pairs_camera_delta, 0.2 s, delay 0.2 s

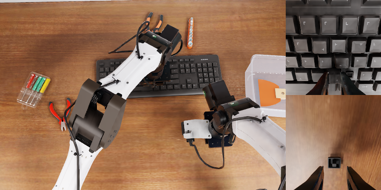R 206 123 879, -2 34 94, -8 -94 33, 27. L 30 -44 948, -2 32 95, 100 -5 3, 15. Camera 897, 1 -36 -93

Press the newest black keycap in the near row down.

R: position x=+0 y=+0 z=+0 grip=-1 | L: position x=+3 y=-15 z=-25 rotation rx=+3.1 ry=+1.5 rz=-0.5 grip=+15
